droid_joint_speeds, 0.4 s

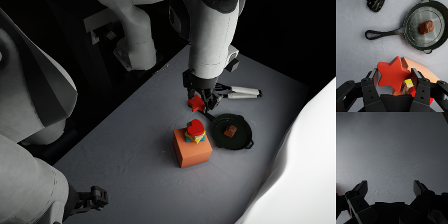R joints -15 -18 9 -149 3 132 -23, 413 -292 230, 1 -1 -100, -51 -86 0, 82. L joints -41 -12 25 -151 9 140 -151, 406 137 178, 1 1 -100, 99 -11 1, 56. Camera 585 -200 701, -36 39 -84, 73 68 0

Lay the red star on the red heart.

[0.00, 0.00, 0.00, 0.00, 0.00, 0.00, 0.00, 0.03, -0.15, 0.11, 0.00, 0.29, -0.10, -0.19, 0.60, 0.81]
